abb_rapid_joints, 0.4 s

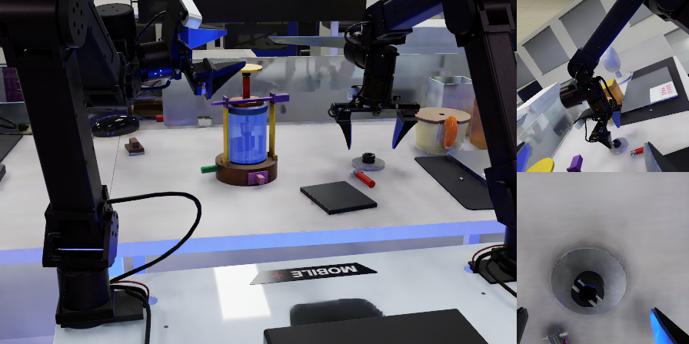R joints 10 116 96 -60 2 19, 418 -233 50, 11 -1 -99, -15 -99 0, 86. L joints -14 72 34 53 65 18, 273 76 270, 18 -98 11, -86 -21 -46, 79. Camera -726 238 437, 92 -19 -35, -20 -98 1
T_ROB_R: MoveAbsJ [9.6,116.3,95.7,-60.3,1.8,18.7], vmax, fine, tool0;
T_ROB_R: g_MoveTo 86.5;
T_ROB_L: MoveAbsJ [-14.5,72.1,34.4,53.4,64.8,17.8], vmax, fine, tool0;
T_ROB_L: g_MoveTo 78.5;

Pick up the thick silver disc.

T_ROB_R: MoveAbsJ [9.7,118.1,93.2,-55.7,1.8,18.8], vmax, fine, tool0;
T_ROB_R: g_MoveTo 87.6;
T_ROB_L: g_MoveTo 79.3;
